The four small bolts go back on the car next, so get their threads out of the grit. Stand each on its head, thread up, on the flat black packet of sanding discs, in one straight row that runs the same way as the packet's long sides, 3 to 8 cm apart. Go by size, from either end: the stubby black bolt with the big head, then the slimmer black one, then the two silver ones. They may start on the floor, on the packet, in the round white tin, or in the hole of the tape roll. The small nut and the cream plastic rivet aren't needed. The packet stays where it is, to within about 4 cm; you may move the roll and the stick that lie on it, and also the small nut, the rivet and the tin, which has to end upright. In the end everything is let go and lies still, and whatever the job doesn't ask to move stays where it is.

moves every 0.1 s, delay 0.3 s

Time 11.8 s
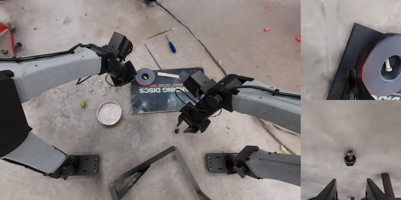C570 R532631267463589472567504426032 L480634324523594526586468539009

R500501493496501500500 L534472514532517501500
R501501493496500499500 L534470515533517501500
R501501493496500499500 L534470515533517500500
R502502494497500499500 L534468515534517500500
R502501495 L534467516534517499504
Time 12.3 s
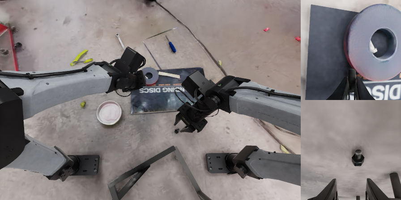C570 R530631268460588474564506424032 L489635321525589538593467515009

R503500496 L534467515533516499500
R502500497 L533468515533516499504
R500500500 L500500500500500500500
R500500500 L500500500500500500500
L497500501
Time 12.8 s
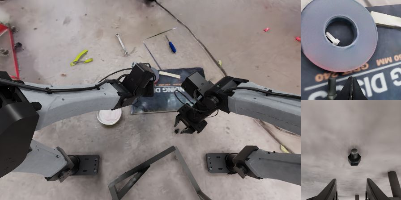C570 R530632267461587471564504423032 L502635318533577554594473481000

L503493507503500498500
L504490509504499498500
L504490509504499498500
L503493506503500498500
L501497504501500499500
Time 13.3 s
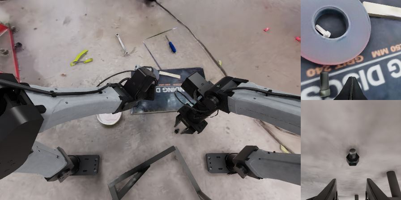C570 R530632266461587471564503423032 L502637315534578553594474478000

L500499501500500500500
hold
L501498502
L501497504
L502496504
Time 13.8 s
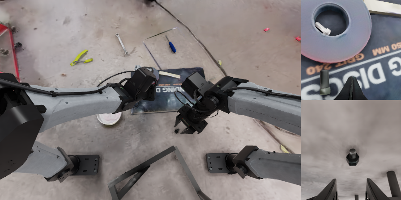C570 R530632266461587471564503423032 L502638315533579551594475478000

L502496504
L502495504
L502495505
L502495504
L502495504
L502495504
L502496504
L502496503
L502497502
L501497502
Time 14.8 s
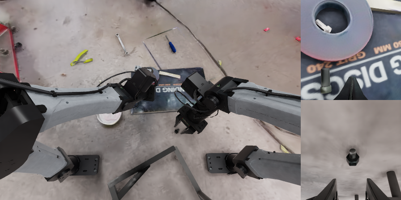C570 R530632266461587471564503423032 L502638314533579551594475478000

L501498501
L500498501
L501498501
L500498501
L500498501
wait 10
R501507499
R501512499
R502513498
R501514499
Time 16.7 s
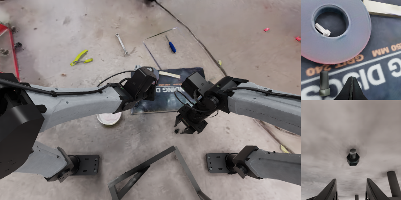C570 R530632266461587471564504423032 L502638315533579552594475478000

R500514500
R501514500
R501511499
R501510499
R501511499
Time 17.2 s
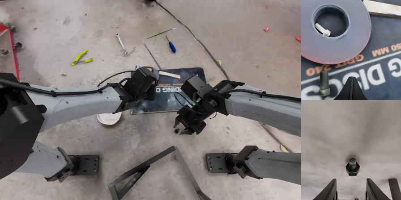C570 R530636266460587472564504423032 L502638315533579552594475478000

R501513499
R501513499
R501509499
R501506499
R502504498
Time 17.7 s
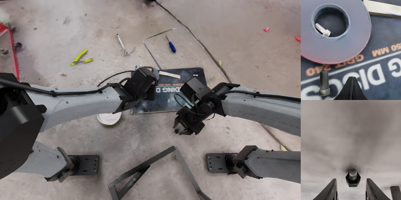C570 R530639266460587472564504423032 L502638315533579552594475478000

R502504498
R502504497
R502503498
R502503498
hold
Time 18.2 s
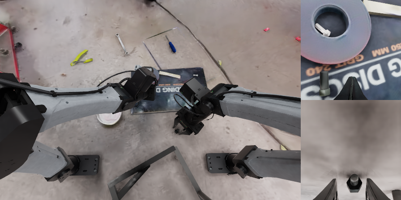C570 R530640266460587472564505423032 L502637315533579552594475478000

hold
hold
hold
hold
R500500501500500499477
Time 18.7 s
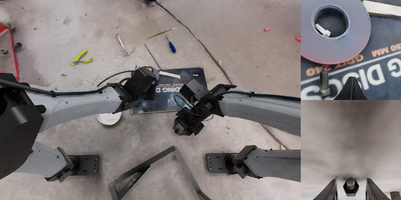C570 R531641266461587471564503423032 L502637315533579552594474478000

R500500501500500499477
R500499501500500500488
R500499501500500500494
R500499501500500500494
R500499501500500500494
R500499501500500500504
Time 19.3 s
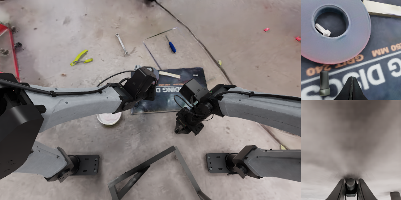C570 R531641266461587471564503423016 L502637315533579552594475478000

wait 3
R499495501 L501496502498500502514
R499490500 L502491504496501504509
R501483501501500498500 L505482510492502508515
R504477502502500497500 L504479512488503512509
R510481506507500493500 L501482512484503515519
R516488510512499488500 L497494508480504519513
R521495513515497484500 L492512502476504523519
R523497517518497482500 L490520499474505524513
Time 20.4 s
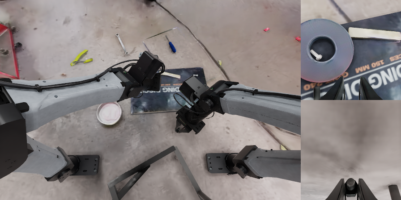C570 R531637267463588471564502423016 L507624322532580551594476478021

R520494523521496483500 L489526497474505524513
R517490526524495484500 L488529496474505523507
R514486530525494486500 L487544493476504522500
R512484533526493487500 L486556491478504520500
R512482535527493487500 L484553486482503516500
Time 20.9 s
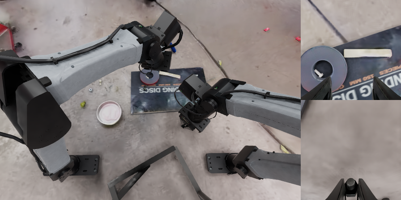C570 R537636271481597486569503427016 L512615332520591537597488478047

R511481536527492487500 L484541486486502512500
R510480538528492488500 L488525488490501507500
R508479542529492488500 L492518493493501504500
R507478544530492489500 L494517495494501503500
R505476545531492489500 L495517495495500503500
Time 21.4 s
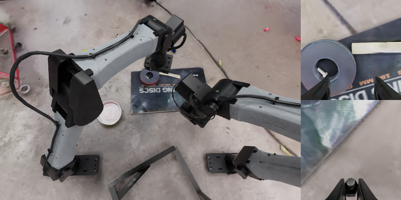C570 R541633280497600509575508435016 L511625332506597522597499476049

R504475545531493490500 L495517496495500503500
R504474544531493490500 L497515496496500503500
R505475543531494489500 L498510497497500502500
R506476541531494489500 L499503499
R506476540532495489500 L500498501
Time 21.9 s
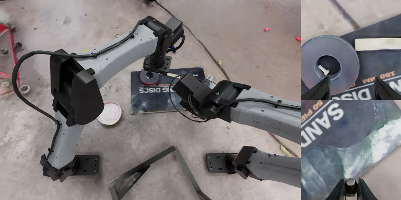C570 R545628293510591540584514447016 L509628331504598518597500476049

R505474539533495490500 L501496501
R503470539534496491500 L501497501
R501466538534497492500 L501497501
R500462537535498494500 L501497501
R500460534536499495500 L500498501
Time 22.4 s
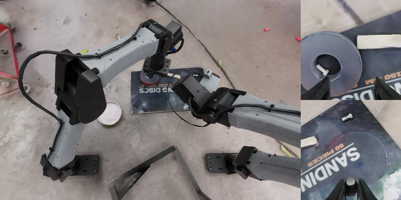C570 R548624305518573566590514459016 L509630330502599515597501476049

R499459531536499497500
R497456528536499500500
R503475519527500500500
R511494510519502498500
R513499505513503499500
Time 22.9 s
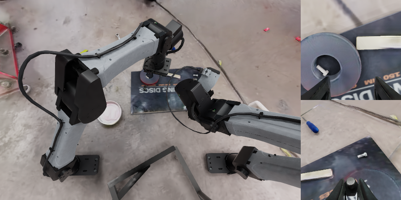C570 R548618315518545587594517472016 L509630331503599516597501476049

R515507501507504498500
R516510499504504499500
R520518496501505498500
R518515496501504498500
R511512498503503500500
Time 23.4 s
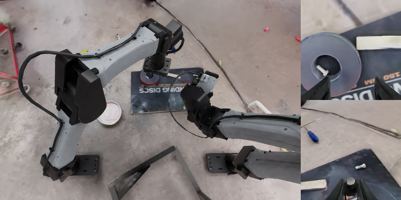C570 R551622317520534592596512475016 L509630331503599516597501476049

R505508500505502501500
R505510500504502501500
R506508499503502501500
R505504500504502501500
R504499501505502502500
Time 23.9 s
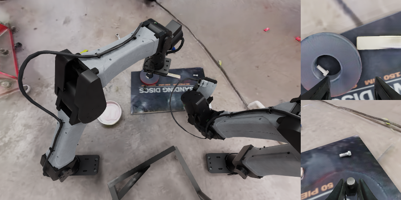C570 R556632315524537590596504472016 L509630331503599515597501476049

R505499500504502502500 L501498500
R506498500503502501500 L501498500
R506499500503502501500
R506502499502502500500
R505503498502502500500
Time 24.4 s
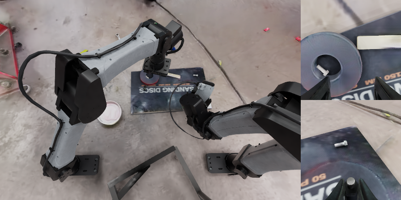C570 R556637314525539589596502472016 L509630330503599515597501476049

R505501498502502500500
R505499498 L501498500
R505499498
R504499498
R504499498
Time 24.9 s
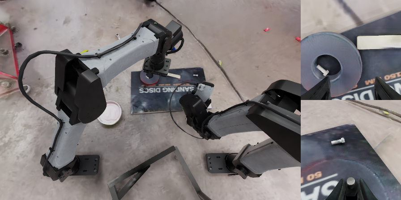C570 R557638314526539588596500471016 L509630330503599515597501476049

R504499498
R504499498
R504499499
R503499499
hold
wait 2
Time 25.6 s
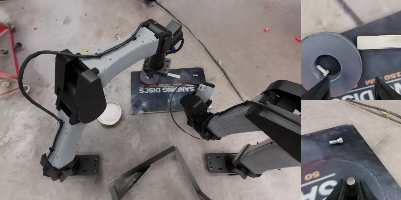C570 R558638314527538588596500471016 L509630330503599515597501476049

hold
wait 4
R500499501500500501516
R500499500500500501516
R499492499500500500511 L500505503
R497484497 L499511505
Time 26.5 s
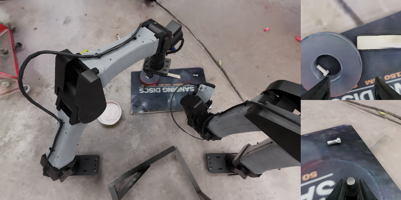C570 R559638314527538588595500470018 L509630330503599515597501476049

R495474491 L500516505
R494468487 L499519504
R492473485 L497522501
R494481484 L496522500
R496488485 L496520500
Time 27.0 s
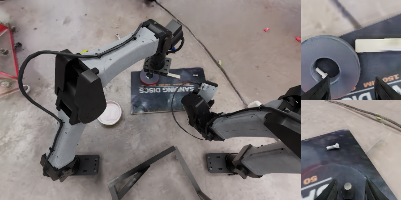C570 R559633313528537588595501470030 L510630331504598517597500476049

R497490486 L497519501
R497490488 L496519500
R497489491 L496519499
R496489492 L495519499
R496488493 L495519499
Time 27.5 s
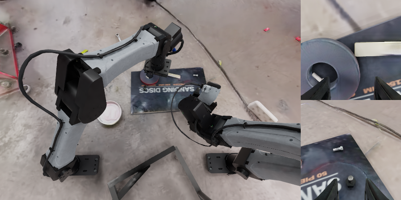C570 R557627307528538588595500470030 L510632332505598518597500476049

R495487493 L495519498
R495487494 L494520498498500502500
R496489497 L494519498498500502500
R497492499 L495516499
R497493500 L496512500
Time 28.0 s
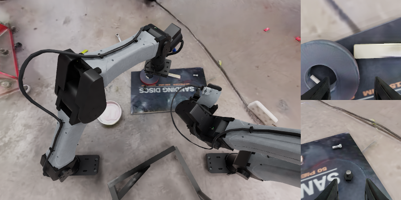C570 R556625304528539588595498470030 L510633332505598518597499476049

R496492500 L496511500
R496492500 L496511499
R496493501502500502500 L497509499
R498495501 L498507500
R499498500 L499506499
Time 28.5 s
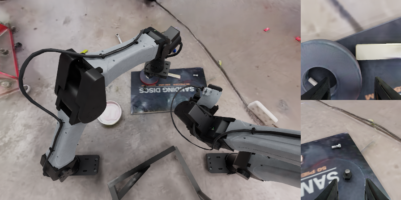C570 R556624303529539588595498469030 L510636332504598517597500476049

L499506499
L499505498
L499505499
L499505499
L499505499
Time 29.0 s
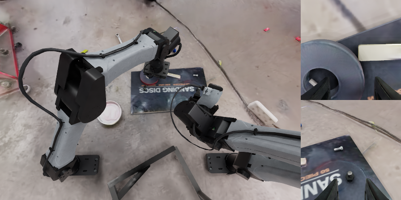C570 R555623303529538588595500469030 L509636332504598517597500476049

L499504499
L499504499
L500502499
hold
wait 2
L500500499500500500473
